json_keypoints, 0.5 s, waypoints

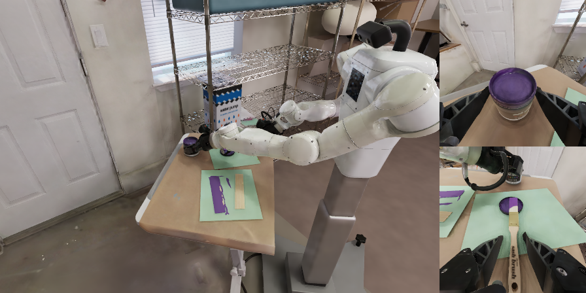R 381 -196 23, 71 13 -69, 17 -98 0, 39. L 643 -146 43, 77 -41 -50, -47 -88 -1, 85. Camera 386 803 666, 11 -83 -54, -99 -13 0
{"right": {"points": [295.2, -211.3, 106.0, 375.5, -166.9, 23.2, 385.7, -225.0, 23.0]}, "left": {"points": [551.0, -97.5, 102.9, 618.1, -192.7, 42.9, 667.7, -100.1, 43.5]}}

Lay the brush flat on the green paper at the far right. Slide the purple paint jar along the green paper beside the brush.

{"right": {"points": [295.5, -210.4, 101.8, 379.0, -185.5, 18.6, 382.4, -205.2, 18.6]}, "left": {"points": [557.6, -100.1, 102.3, 631.9, -181.8, 42.3, 666.8, -116.0, 42.3]}}
